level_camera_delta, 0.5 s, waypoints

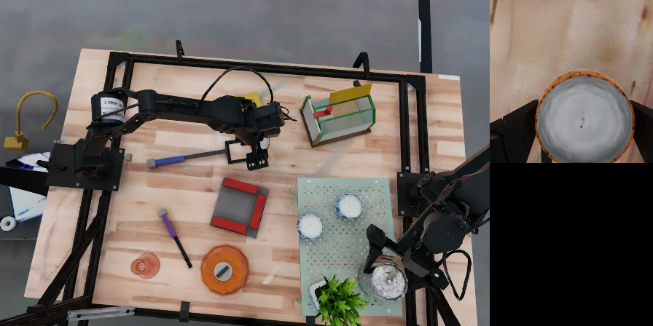R 307 799 -57, -50 51 -70, 82 1 -58, 79. L 46 949 303, 31 95 4, 16 -2 -99, 62. Camera 1005, 1 97 25, 100 -1 0

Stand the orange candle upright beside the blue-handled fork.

R500500500500500500501 L502526502501499504487
